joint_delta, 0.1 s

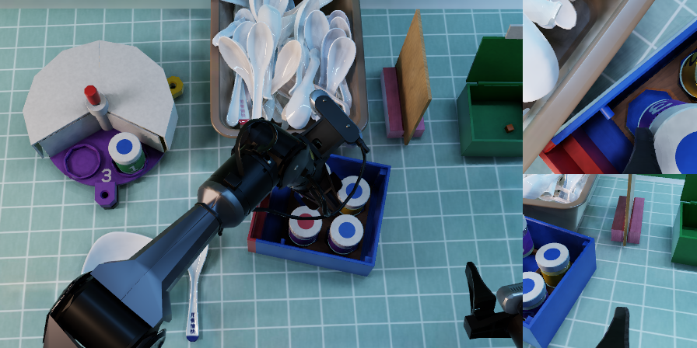R joints 11 33 -16 -2 16 2, 226 -254 191, 87 16 -48, 18 -98 1, 69. L joints -40 120 -101 -6 54 15, 379 -38 105, 21 -28 -94, -79 -61 1, 47. Camera 53 40 1034, 33 0 -94, -1 -100 0

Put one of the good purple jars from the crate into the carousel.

R500500500500500500501 L538434498510563472455
